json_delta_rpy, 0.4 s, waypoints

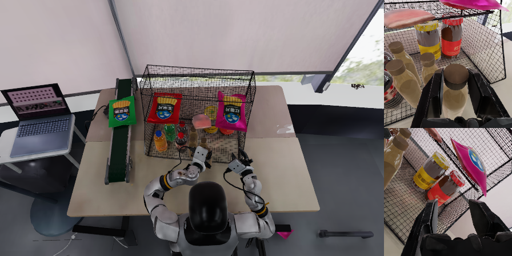R 320 -162 200, 97 21 -14, 25 -67 70, 37. L 336 -33 195, 84 -47 -28, -49 -87 2, 26. Camera -156 47 1129, 55 -1 -83, -4 -100 -1

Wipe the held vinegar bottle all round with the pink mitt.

{"right": {"position": {"x": -3.5, "y": 4.6, "z": -2.8}, "rotation": {"roll": -0.6, "pitch": 0.6, "yaw": 0.9}, "grip": 0.47}, "left": {"position": {"x": 26.7, "y": -48.3, "z": -15.5}, "rotation": {"roll": 2.0, "pitch": -0.5, "yaw": 2.7}, "grip": 0.00}}
